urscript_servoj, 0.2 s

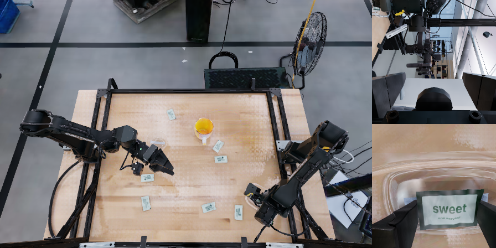R joints 54 95 47 -42 -1 -6, -197 -314 22, 2 -1 -100, 51 86 0, 50. L joints -5 76 35 38 27 90, -122 66 276, -54 -84 -3, -1 -3 100, 79. Camera -301 6 1049, 42 1 -91, 1 -100 -1
servoj([0.9506, 1.6561, 0.8135, -0.7358, -0.0128, -0.1039]) # right
rq_move(94) # right
servoj([-0.0926, 1.3244, 0.6171, 0.6685, 0.4694, 1.5793]) # left
rq_move(3) # left

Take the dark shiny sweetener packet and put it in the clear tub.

servoj([0.9507, 1.6631, 0.8090, -0.7242, -0.0126, -0.1113]) # right
rq_move(53) # right
rq_move(0) # left
